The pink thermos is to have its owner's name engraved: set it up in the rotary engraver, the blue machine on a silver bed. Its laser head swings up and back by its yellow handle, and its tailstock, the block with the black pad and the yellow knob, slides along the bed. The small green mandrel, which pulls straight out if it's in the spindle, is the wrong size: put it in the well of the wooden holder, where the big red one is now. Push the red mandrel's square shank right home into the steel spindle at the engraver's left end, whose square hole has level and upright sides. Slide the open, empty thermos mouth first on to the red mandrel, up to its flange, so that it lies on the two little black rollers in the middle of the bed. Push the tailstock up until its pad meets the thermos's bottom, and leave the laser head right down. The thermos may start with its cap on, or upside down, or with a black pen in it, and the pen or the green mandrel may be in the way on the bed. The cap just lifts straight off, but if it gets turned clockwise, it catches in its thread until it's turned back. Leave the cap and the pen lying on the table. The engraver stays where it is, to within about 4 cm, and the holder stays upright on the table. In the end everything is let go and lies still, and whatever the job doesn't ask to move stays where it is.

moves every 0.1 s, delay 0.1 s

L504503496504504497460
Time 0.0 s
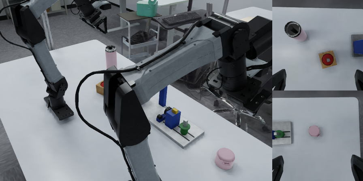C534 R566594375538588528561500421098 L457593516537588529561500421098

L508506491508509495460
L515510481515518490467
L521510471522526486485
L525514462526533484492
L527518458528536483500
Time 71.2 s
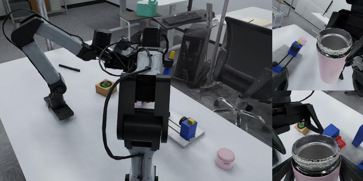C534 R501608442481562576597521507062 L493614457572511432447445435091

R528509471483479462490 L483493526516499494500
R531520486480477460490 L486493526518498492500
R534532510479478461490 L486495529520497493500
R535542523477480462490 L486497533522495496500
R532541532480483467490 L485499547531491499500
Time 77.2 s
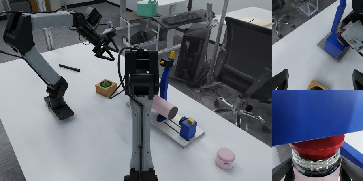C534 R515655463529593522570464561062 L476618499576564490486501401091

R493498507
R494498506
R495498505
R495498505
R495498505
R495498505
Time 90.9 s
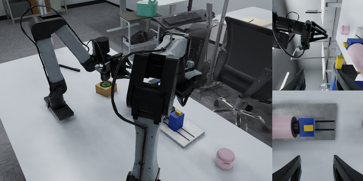C534 R537627421518597514564500423047 L495618459571499429500600499045

hold
hold
hold
hold
hold
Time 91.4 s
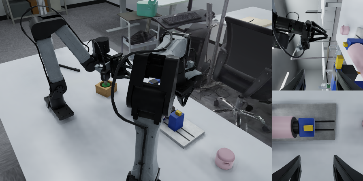C534 R537627421518597514564500423047 L495618459571499429500600499045

done
